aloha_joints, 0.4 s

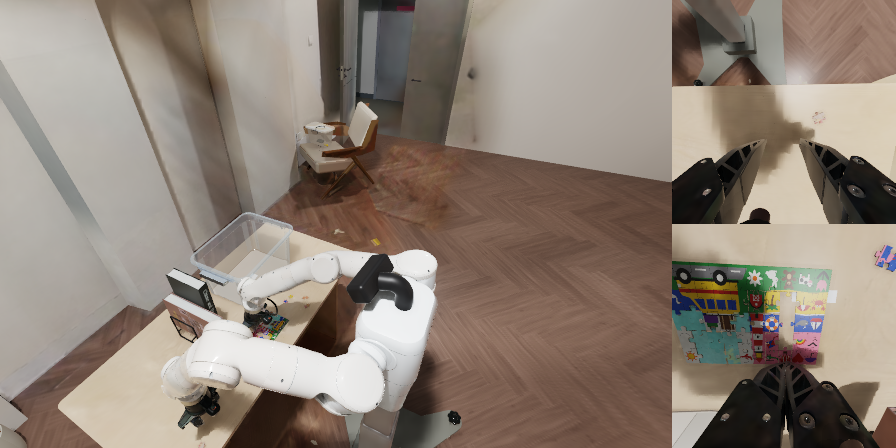R joints -6 -104 -56 -29 -3 -45 29, 548 29 15, 14 5 -99, -11 99 4, 0. L joints -32 -62 91 -84 26 -36 2, 420 361 72, 0 0 -100, -8 100 0, 39. Camera -158 501 1169, 43 -67 -61, -84 -54 0
[-0.559, -1.075, 1.595, -1.474, 0.449, -0.633, 0.038, 0.45, -0.112, -1.807, -0.985, -0.498, -0.057, -0.792, 0.512, 0.00]

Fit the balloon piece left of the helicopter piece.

[-0.559, -1.075, 1.595, -1.474, 0.449, -0.633, 0.038, 0.46, -0.166, -1.838, -0.971, -0.369, -0.051, -0.885, 0.541, 0.00]
